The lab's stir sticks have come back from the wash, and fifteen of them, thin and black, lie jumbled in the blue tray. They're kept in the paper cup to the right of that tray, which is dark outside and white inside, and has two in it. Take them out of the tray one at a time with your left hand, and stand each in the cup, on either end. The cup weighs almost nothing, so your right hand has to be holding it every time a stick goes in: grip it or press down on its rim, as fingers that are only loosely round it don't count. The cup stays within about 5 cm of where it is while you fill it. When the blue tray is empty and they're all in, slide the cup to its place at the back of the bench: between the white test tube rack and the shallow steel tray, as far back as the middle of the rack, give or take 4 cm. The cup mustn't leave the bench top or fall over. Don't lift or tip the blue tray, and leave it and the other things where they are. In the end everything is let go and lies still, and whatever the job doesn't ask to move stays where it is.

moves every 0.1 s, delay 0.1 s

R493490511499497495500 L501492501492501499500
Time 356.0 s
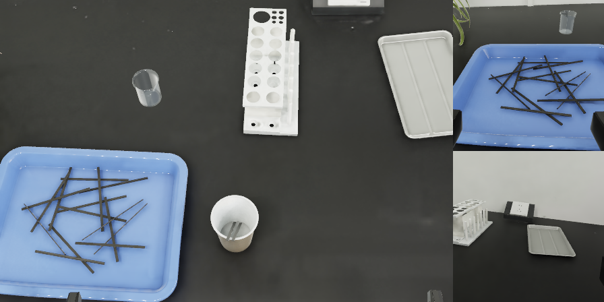C561 R570669296496502600598483504097 L425687299498532595600506500098

R485480523497493490500 L502483503484501498500
R476475531499489488500 L502475507482501498500
R470466533503487489500 L503467513485502498500
R470463531506487491500 L503471515488502498500
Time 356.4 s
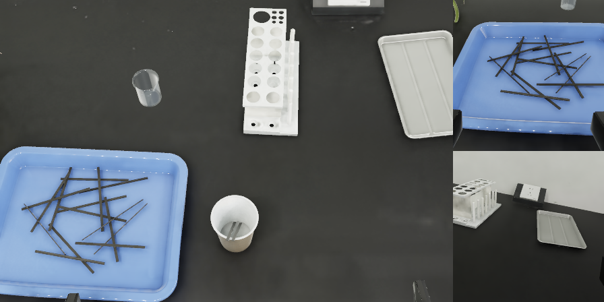C561 R565671304487515598595475516097 L425685299499553585600505498098

R467469530505486493500 L503475518487502498500
R465475530504485494500 L504478521487502498500
R465478529504485495500 L504479522488502498500
R462482527503483498500 L503482525487501498500
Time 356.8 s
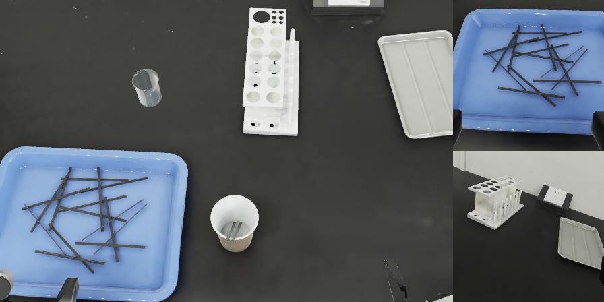C561 R556670311476520595590468530097 L425681303500566575600503497098

R460486526502483499500 L504485528486501499500
R464487523502485501500 L504487527487501499500
R464491521501485502500 L504491530487500499500
R462494520500484503500 L504494532486501499500
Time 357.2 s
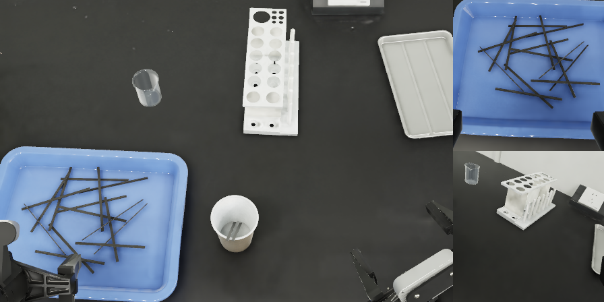C561 R544675318459529587581468549097 L426679312501580560600502495098

R465493518500485503500 L504496530487501499500
R465496515500485504500 L505500531487501499500
R464499514499485504500 L506504533485501499500
R468497512499487505500 L506503529487501499500
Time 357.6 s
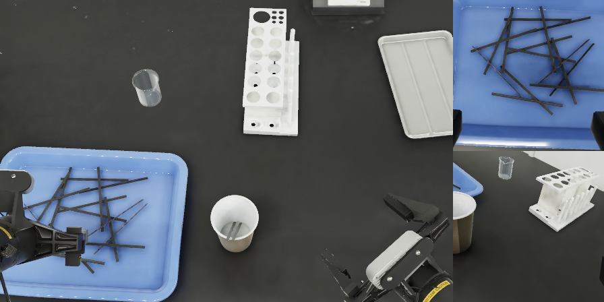C561 R534682321444536575571474565097 L427682323502590543600501495098

R468498511499487505500 L506508529487501500500
R468501509498487506500 L507512529485501500500
R471499509499488506500 L507511526487500500500
R471500506498488507500 L505503514492500500500
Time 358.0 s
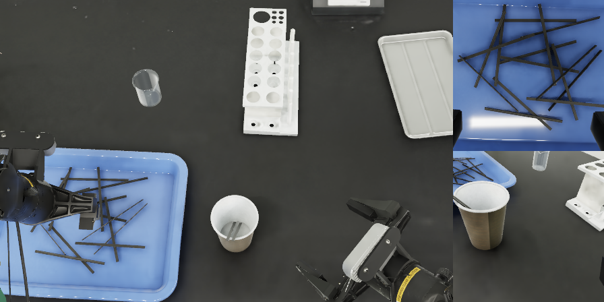C561 R525690321433541562561484577097 L429689333501597525600500494098

R472500505498488507500 L504493503
R474499505499489507500 L503487498
R481492507502493506500 L503486497
R484489508502494506500 L502486497
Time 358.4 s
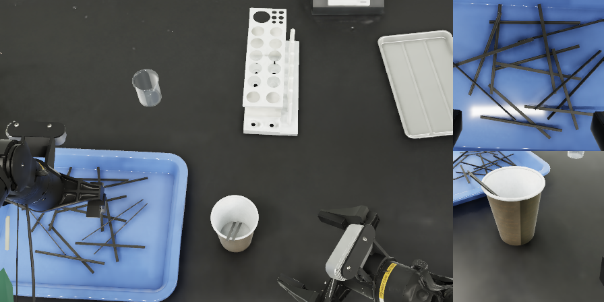C561 R518697319425544550552493585097 L429691335501598522600500495098

R486488508502495505500 L502486497
R486487508503495505500 L502488497
R487487508504496505500 L501490498
R488485509504497505500 L501494499
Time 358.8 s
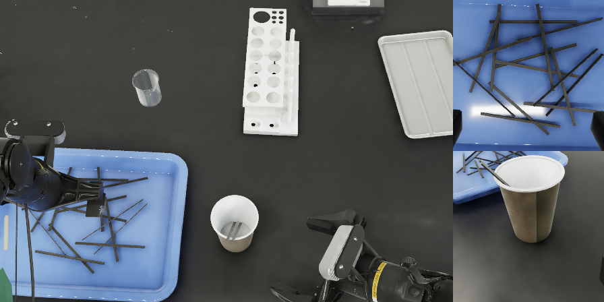C561 R515700317421545543547499588097 L429689334501598522600500494098

R489485509504497505500 L500497500
R489484510504497505500
R489484510505497505500
R490483510505498505500
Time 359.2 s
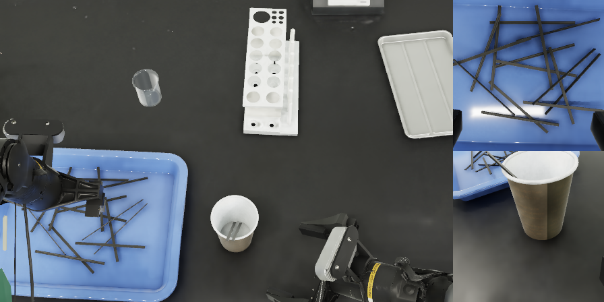C561 R513703316419545538544504590097 L429688334501597523600500494098

R492481511506499504500
R493479512507499504500
R494479513508500504500
R494479513508500504500
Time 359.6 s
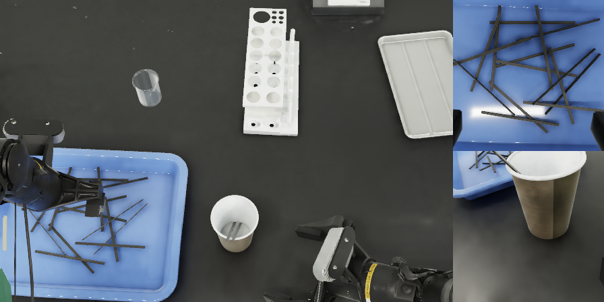C561 R512704316418545536543505590097 L429688334501597523600500494098

R495478513508500504500
R495478513508500504500
R496481511507500503500
R498486508505501502500
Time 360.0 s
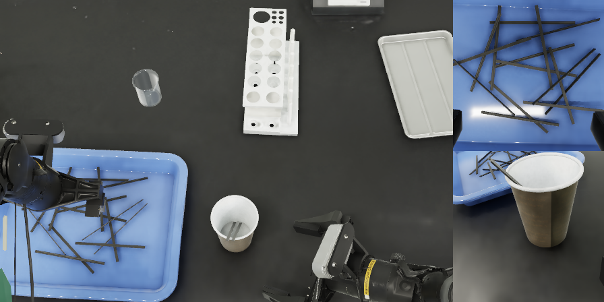C561 R511701318417541537542503591097 L429688334501597523600500494098

R499492505503501501500
R500496503
R500498502
hold
